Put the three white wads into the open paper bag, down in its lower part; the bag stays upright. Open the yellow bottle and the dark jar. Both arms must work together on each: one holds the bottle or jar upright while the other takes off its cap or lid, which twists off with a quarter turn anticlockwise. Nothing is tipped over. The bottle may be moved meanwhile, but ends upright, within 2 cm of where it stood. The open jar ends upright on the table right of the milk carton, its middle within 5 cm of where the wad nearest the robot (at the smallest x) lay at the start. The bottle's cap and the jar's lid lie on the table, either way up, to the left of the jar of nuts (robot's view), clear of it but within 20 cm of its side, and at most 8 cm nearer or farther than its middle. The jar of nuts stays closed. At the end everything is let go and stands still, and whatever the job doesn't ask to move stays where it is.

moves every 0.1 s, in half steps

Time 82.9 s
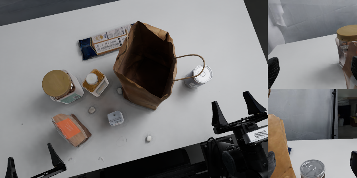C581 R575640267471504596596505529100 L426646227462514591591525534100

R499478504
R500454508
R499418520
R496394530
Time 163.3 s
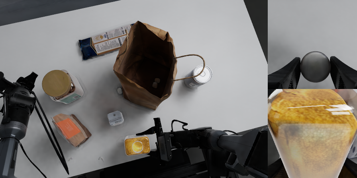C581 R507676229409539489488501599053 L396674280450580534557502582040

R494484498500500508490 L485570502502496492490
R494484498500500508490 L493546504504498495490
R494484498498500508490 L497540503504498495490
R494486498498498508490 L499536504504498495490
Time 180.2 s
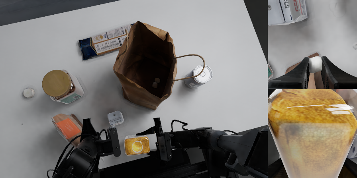C581 R507676229409539489488501599053 L470667234498599515513515402016

R494486498498500508490 L496510476505548512490
R494486500500500508490 L496510476505548512490
R494484500500500508490 L496510478505548512490
R494484498500500508490 L494512478505550512490
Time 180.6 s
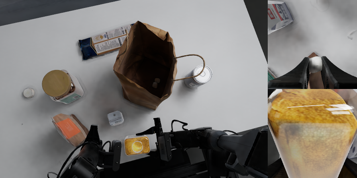C581 R507676229409539489488501599053 L470669229496599516489516402016

R494484498498500508490 L493512479505550512490
R496484499498500508490 L493514479505550512490
R496484501500500508490 L495514482505550512490
R494484498500500508490 L495514482505550512490
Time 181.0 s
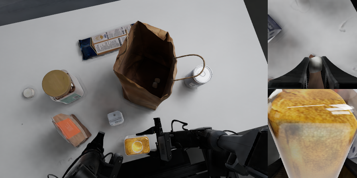C581 R507676229409539489488501599053 L469673225495598518459515410016

R494484498500498508490 L494514484505550512490
R494484498498498508490 L496516484505550514490
R494484498498500508490 L495518486505548514490
R494486498500500508490 L497518489507548512490
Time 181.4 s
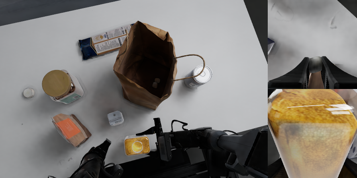C581 R507676229409539489488501599053 L469676221494598520436511424016

R494486498500500508490 L497518489507550512490
R494484500500500508490 L500518492508550510490
R494484500498500508490 L502518492508550510490
R494484498498500508490 L505518495508550510490
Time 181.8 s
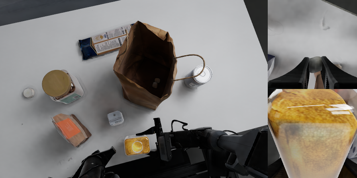C581 R507676229409539489488501599053 L469679219494597523417509444016

R494486498500500508490 L507518498508550510490
R494484498500500508490 L510518501508550508490
R494484500500500508490 L512520501510550509490
R496484501498500508490 L517522505510550509490
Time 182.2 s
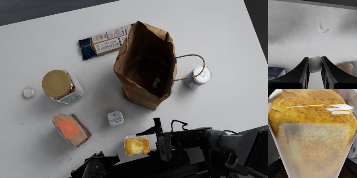C581 R507676229409539489488501599053 L471682218498596528405507469016

R496484501498500508490 L521522508512550509490
R494484498500498508490 L522520510510546509490
R494484498500500508490 L520518510511540507490
R494484498500500508490 L518516509509534506490
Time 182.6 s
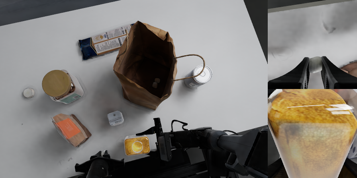C581 R507676229409539489488501599053 L475686219502594533400505492016

R494484498500500508490 L511510505507524504490
R494486498500500508490 L511510507507522504490
R494484498500500508490 L509510506507520506490
R494484498498500508490 L511512507507522506490
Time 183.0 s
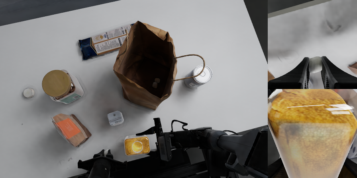C581 R507676229409539489488501599053 L477687220504593536400503503016

R496484501498500508490 L511512507507522506490
R496486501498500508490 L507510506505516504490
R494486498500500508490 L503506503503510503490
R494484498500500508490 L499504502501506502490
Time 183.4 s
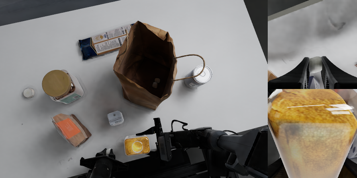C581 R507676229409539489488501599053 L479688221506593537401503510016

R494484498500500508490 L498502501
R496484499498500508490 L496502501
R496484499498500508490 L496502501
R494484498498500508490 L496502501
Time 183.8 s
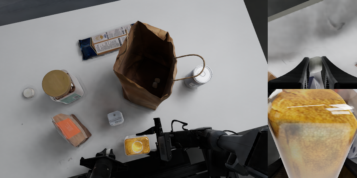C581 R507676229409539489488501599053 L479688220506593537401502511016

R494484498500500508490
R494486498500500508490
R494486498500500508490
R494484500498500508490 L499512502
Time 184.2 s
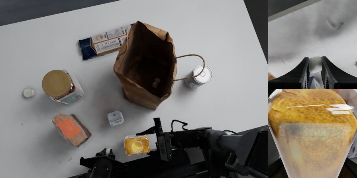C581 R507676229409539489488501599053 L479688220506592538401501512016

R494484498498500508490 L501522504
R494484498500498508490 L501526504
R494486498500498508490 L501522504
R494484498500498508490 L499518502
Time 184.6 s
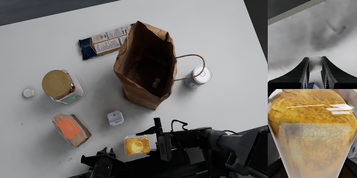C581 R507676229409539489488501599053 L479692221506593537401500514016

R494484498498500508490 L500518500
R494484498498500508490 L500512500
R494484498500498508490 L501512498
R494484498500500508490 L501512498
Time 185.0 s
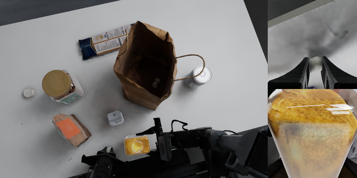C581 R507676229409539489488501599053 L478695221506592538401501514016

R494484498500500508490 L501510498
R494484500500500508490 L501506498
R494484500500500508490
R494484500500500508490 L501502498500498500525
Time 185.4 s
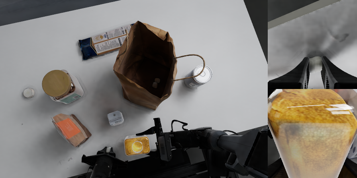C581 R507676229409539489488501599053 L478696221506592538401501513016

R494486498498500508490 L501500498500498500525
R494486498498500508490 L501500498500498500517
R494484500498500508490
R494484500500500508490
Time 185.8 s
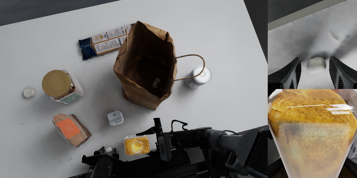C581 R507676229409539489488501599053 L478696221506592538401501513039

R494486498500500508490
R496486499500500508490
R496484499498500508490
R496484499498500508490
R496486499498500508490
R496486499500500508490
R496484499500500508490
R494484498498500508490
R494484498498500508490
R496484499498500508490
R496484499500500508490 L501480496
R494484498500500508490 L500460492
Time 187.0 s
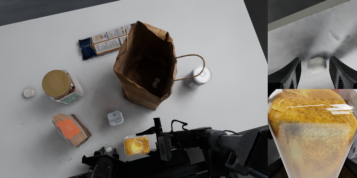C581 R507676229409539489488501599053 L479695220506592538401501512039

R494484498500500508490 L501448488497490495500
R494484498498500508490 L500448484494480490500
R495484496498500508490 L501456480490470485500
R494486498500500508490 L502460476488464482500
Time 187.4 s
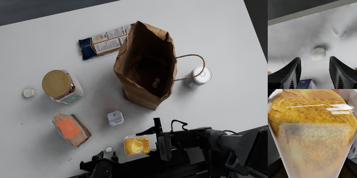C581 R507676229409539489488501599053 L479688218507593536400506504039

R494486498500500508490 L504462476487460480500
R496484499500500508490 L506462477485458479500
R496484499498500508490 L508462479485456479500
R496484499498500508490 L507460481485456479500
